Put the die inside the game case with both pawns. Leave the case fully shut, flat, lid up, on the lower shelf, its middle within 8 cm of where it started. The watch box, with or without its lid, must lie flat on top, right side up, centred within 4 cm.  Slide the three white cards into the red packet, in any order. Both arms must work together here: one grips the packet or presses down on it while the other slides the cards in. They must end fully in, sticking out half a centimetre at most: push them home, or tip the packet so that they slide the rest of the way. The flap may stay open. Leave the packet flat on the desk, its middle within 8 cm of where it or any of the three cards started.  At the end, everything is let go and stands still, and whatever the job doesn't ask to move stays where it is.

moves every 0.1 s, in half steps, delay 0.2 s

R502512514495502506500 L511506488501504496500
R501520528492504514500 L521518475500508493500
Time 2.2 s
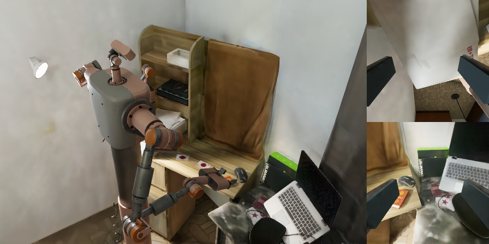C534 R563796558575538554558501419078e449769461 L440795723499600498559499419078e399781688

R504540562485506527500 L544534450502518484500
R508558588480510537500 L565546429503528475500
R511564607478512543500 L576554414506532472500e433530456
R511568610477512545500 L578556411506532472500e424526469
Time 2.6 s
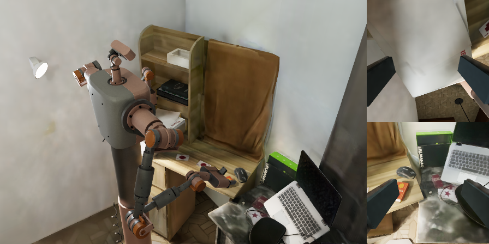C534 R564804566569555547555502416078e451777477 L448798718508600500551496414078e396783684

R512568613476512547500 L575558408506534472495
R511568610476512547500e629512659 L576556410504534471495
R512568613476512547500e645496634 L572562409504534471500e427512481
R516570606472510544500 L567568413506532472500e423508493
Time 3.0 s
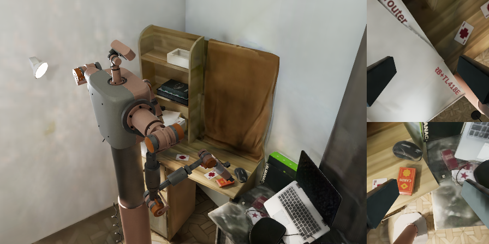C534 R565821587549582529547503412078e467787518 L466808701531595501528492404075e383788676

R518572583479508532500 L557580415505532474500
R517576565486504522500e591474555 L554586416505532474500
R516564532493502512500e570490506 L552590416505532474500
R515550506 L550590415506532472500e453498500
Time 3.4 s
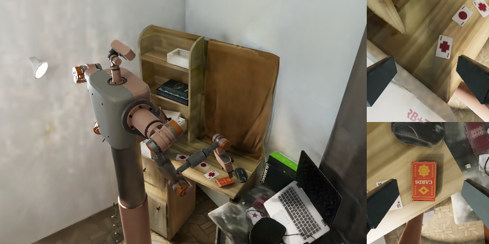C534 R567836606526596512540501408078e490783541 L481820685551586496502494400074e370790674

R511522498 L541592431504524478500e471498506
R504506498 L535594446502518484500
Re520504480 L520578470500508493500
Re525504476 L507564488
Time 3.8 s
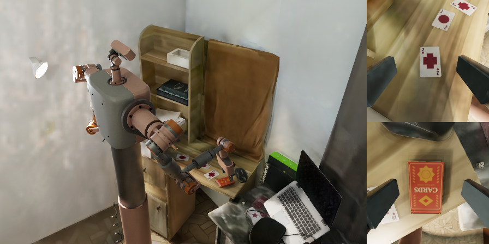C534 R569845608521597509540500408078e498782541 L493836670565575488481500402074e362790673

R502498497 L501534496
L498514496
L497506498
L497506498
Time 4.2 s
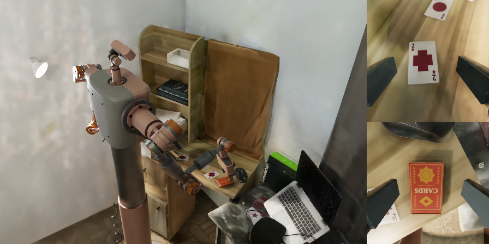C534 R569845608522597509539500408078e500783539 L494847667566574486478501402074e362790673

L495506496
L494506498
L496504499
hold
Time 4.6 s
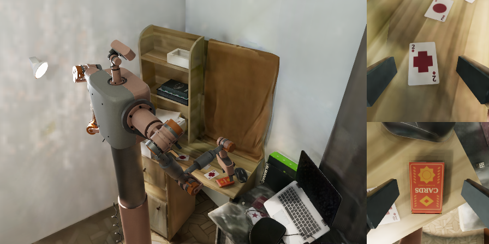C534 R569845608522597509540500408078e501783539 L494846667566574486479501402074e363790673

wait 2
R502516504 L499518502
R504534508 L499536504500498500500
R504546508500502500500 L498542506500496503500
R502550507 L498540506
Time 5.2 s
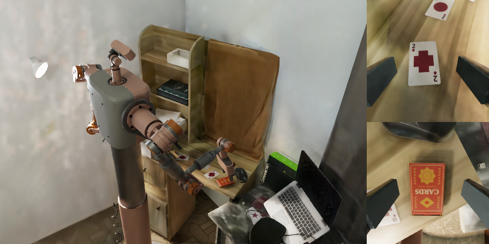C534 R570846609522597510539500408078e501783539 L495848667566574486479501402074e363790672

R502540504e520500490 L498528503500496500500
R500530500e521500485 L498518503
R502516497 L499510502e500500510
R501506498 L499510502e501498516
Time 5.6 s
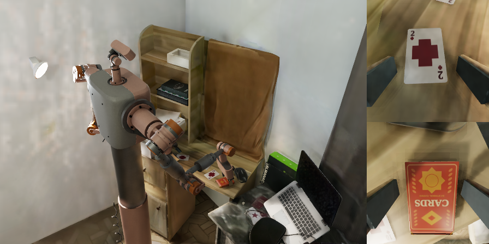C534 R570855610522597510538500408078e502782538 L494855668566574488481501402074e363790671

L502506501
L498504499
hold
hold
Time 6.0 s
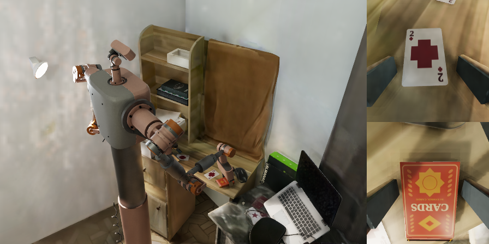C534 R570856610522597509539500408078e504782538 L495856668567574488481501402074e363790672

L499502502
L500504500
L500506500
L499508502
R500500500500500500478 L500504500499498502476
R500500500500500500478e510500493 L497504500499498502476
R500500500500500500492e510500493 L497504500500500500490
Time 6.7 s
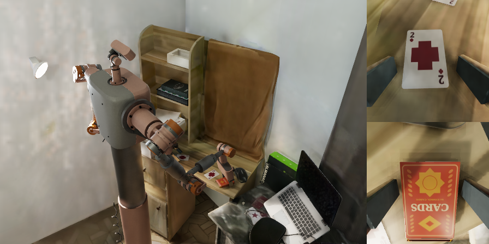C534 R570856610522597509539500408072e504782537 L495856668567573488482500402067e363790672

R500500500498500499494
R500500500500500500494
R500500500500500500494
R500500500500502500504 L497502500502500501506
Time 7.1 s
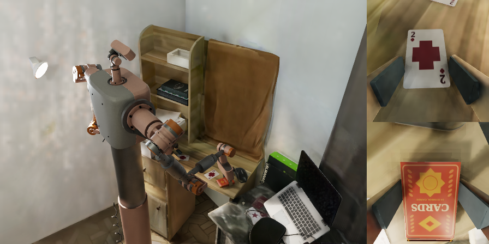C534 R570856610523597509538500408063e505782537 L496856668567573488482500402054e364790672

hold
L497504500
L497504500
hold
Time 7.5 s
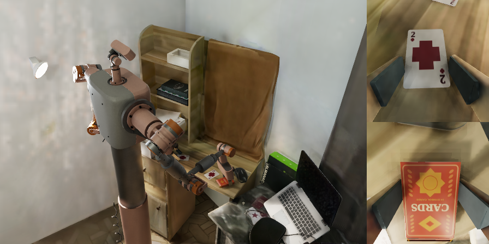C534 R570856610522597509538500408063e505782537 L496856668567573488483500401054e364790671

L497504500
L497504500
L497504500
R500476500 L497476500
R500452500 L497450500
R479440505500512500500 L497430473500506500500
R458440509501524498500 L500420446500514500500
R426462520501540498500e457504518 L497434409500522500500
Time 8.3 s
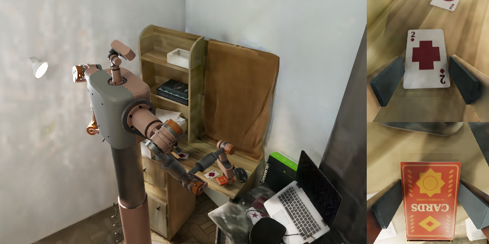C534 R570851610522597508536499407062e504782537 L494851668566574489482501402054e363790671

R399488523500552500500e445504524 L498448387500526497500
R391498524500552500500 L498456377500528497500
R392498522500552500500 L497460376500528500500e525502496
R406500520499544502500 L512476402500522500500e537502497
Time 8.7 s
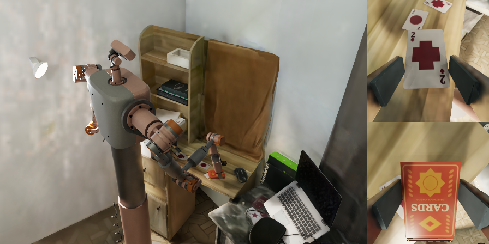C534 R554844613524597501503500400062e496783541 L493839650564574479468501405054e364790670

R423500518499536502500e481496516 L526494427500516500500
R449500512500524500500e510500500 L528508461500508500500
R471500506500510500500 L527514483
R489500502 L516508495
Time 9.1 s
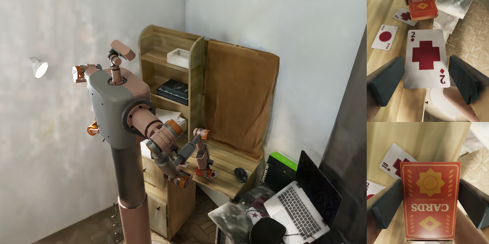C534 R536844616523597493472500404062e486782547 L496836632560575470456500410054e370790668

R496500502 L507502498
hold
hold
hold
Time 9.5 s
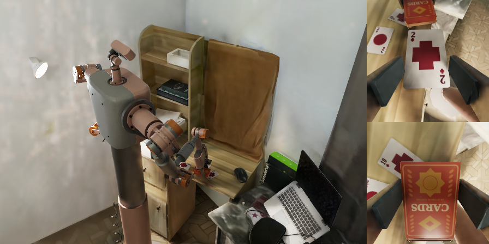C534 R535844617523597493469500405062e487782547 L498838630559575470455500411054e373790667

hold
L512502497500500497500
L526506492498500493500
L530508490
L528508489
L519512494
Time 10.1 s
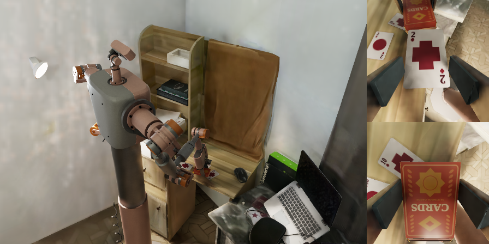C534 R534844617523597493469500405062e487782547 L501838629561573469454500411054e374790667

L507516498e510498517
L500516500e505498521
L499514504
L504508501
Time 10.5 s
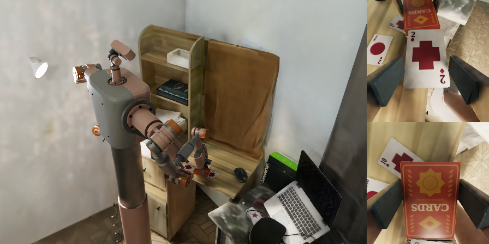C534 R534844617523597493469500405062e487782547 L505840628562572469455500411054e378790667

L510502500
L516500502
L519500504
L520500497500494500500
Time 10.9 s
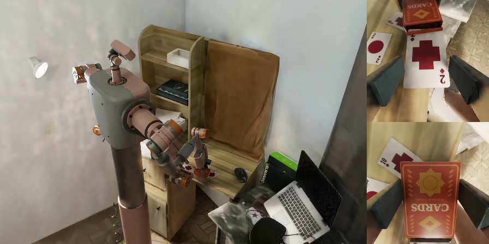C534 R534844617523597493469500405062e487782547 L506842628561573469455500411054e379790668

L517500490500488500500
L519498484500484500500e509500464
L518500479500484500500e510498465
L521502481501490498500
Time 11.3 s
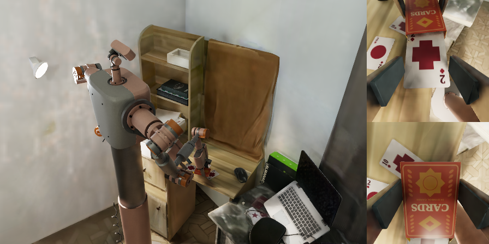C534 R535844617523597493468501405062e487782547 L510842627563573472460500409054e382789664

L522502484500492500500
L524504488
L527504490e532494514
L520502493e528496526
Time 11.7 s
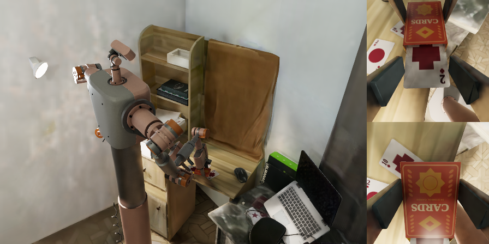C534 R535844617523597493468500405062e487782547 L514842624565572477467500406054e385789659

L515500496
L507500498
hold
hold
